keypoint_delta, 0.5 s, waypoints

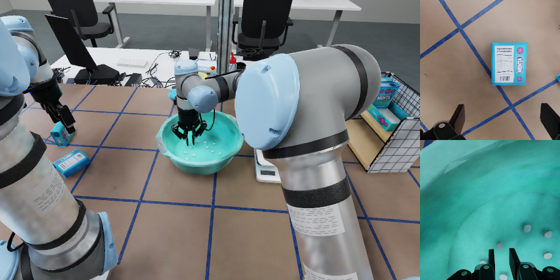R -70 632 690, 0 100 0, 97 0 25, 21. L -468 489 598, 0 100 0, -80 0 60, 87. Camera 674, 1 67 74, 100 -1 0

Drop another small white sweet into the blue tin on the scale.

R499525501505500502496499500 L500500500497500503504500497
